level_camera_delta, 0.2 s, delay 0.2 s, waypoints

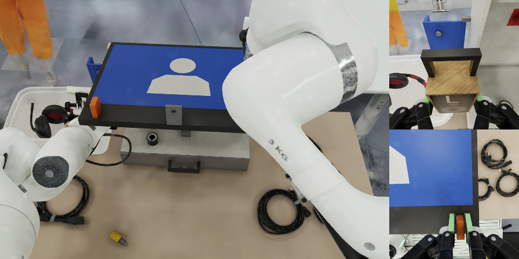R 121 544 432, 1 98 21, 100 1 -7, 14. L -271 792 626, 3 50 86, 100 0 -4, 57. Camera 1009, 0 82 58, 100 0 0

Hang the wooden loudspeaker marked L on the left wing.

R500500500500500500486 L475502552501502499459
